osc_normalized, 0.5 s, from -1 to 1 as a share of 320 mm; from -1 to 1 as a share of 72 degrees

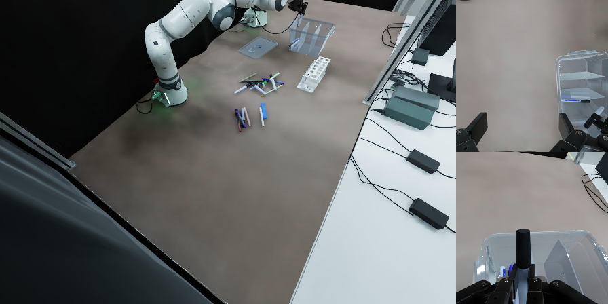R 403 334 231, 29 64 -71, 96 -18 23, 15. L 550 524 478, -1 7 -100, -7 -99 -7, 88. Camera 854 -1146 862, -34 44 -83, 83 55 -6

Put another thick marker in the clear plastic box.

[0.002, -0.032, 0.006, -0.003, -0.001, -0.003, 0.20, 0.000, 0.000, 0.000, 0.000, 0.000, 0.000, -1.00]
